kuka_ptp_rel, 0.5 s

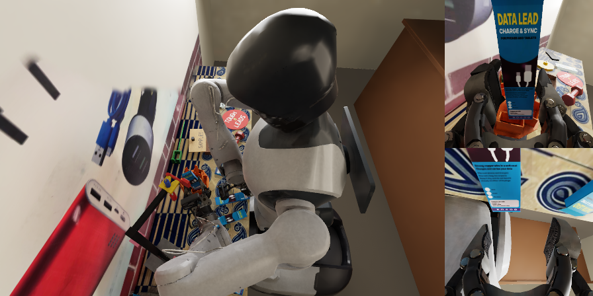R joints -158 97 123 -123 98 32 0, 85 -89 47, -31 -10 -95, 32 -95 0, 72. L joints 175 65 -116 -112 -4 14 79, 320 -8 245, 48 -86 18, -87 -43 23, 41. Camera 168 380 1055, 5 -57 -82, -100 -9 0

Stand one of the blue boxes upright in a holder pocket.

R: PTP_REL {A1 -1.04, A2 1.69, A3 0.69, A4 8.17, A5 -1.70, A6 0.65, A7 7.01}
R: GRIP(60.3)
L: PTP_REL {A1 0.33, A2 0.17, A3 0.20, A4 5.75, A5 4.30, A6 -6.59, A7 -1.69}
L: GRIP(36.4)
